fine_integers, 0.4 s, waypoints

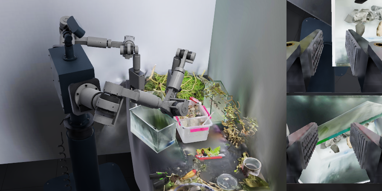R 441 -92 212, -9 7 -99, -17 -98 -5, 38. L 297 22 195, 0 0 -100, 27 -96 0, 27. Camera -264 -1452 1315, 31 76 -56, 93 -38 0
44108,-9197,21240,-30693,2650,1439,3822,29707,2209,19485,31076,4314,-40,2722

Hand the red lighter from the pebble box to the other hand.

54569,-6760,20458,-27626,11131,-896,4667,37021,3361,23538,27657,1522,-452,3472
